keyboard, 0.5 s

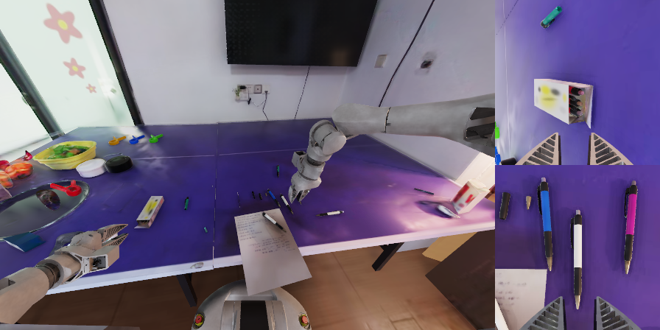R 210 520 531, -6 97 23, 97 0 25, 27. L -451 541 384, -4 53 85, 2 85 -53, 26. Base. Camera 610, 0 55 84, 100 -1 0

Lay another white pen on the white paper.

R> a3 f16 w26 i1 e1 L> z2
